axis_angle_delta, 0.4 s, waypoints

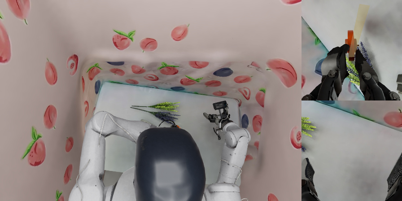R 459 -347 209, 78 22 -59, 27 -96 0, 121. L 368 -132 100, 36 -55 -76, -42 63 -65, 9. Camera 69 34 1273, 39 0 -92, 2 -100 1

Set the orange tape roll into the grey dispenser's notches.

left position: 2.0 9.9 2.4; rotation: 0.47 0.60 0.65 28.0; gripper: 0.0
